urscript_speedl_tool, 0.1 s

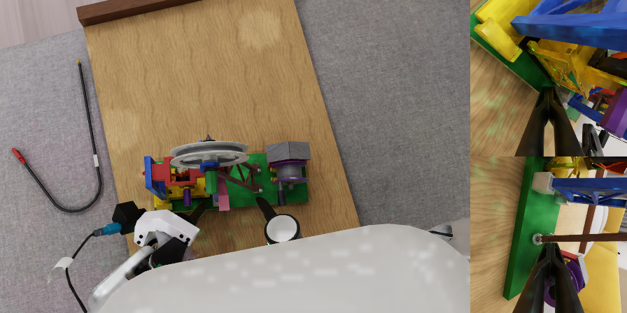R 39 719 76, -42 50 76, -25 -87 43, 0. L -49 747 73, 36 70 61, 36 -71 60, 0. Camera 781, 0 98 20, 100 0 0

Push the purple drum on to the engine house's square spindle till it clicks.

speedl(in_tool([-0.003, 0.005, 0.011, 0.00, 0.00, 0.00]), a=5) # right
rq_move(255) # right
speedl(in_tool([0.000, 0.000, 0.000, 0.00, 0.00, 0.00]), a=5) # left
rq_move(255) # left
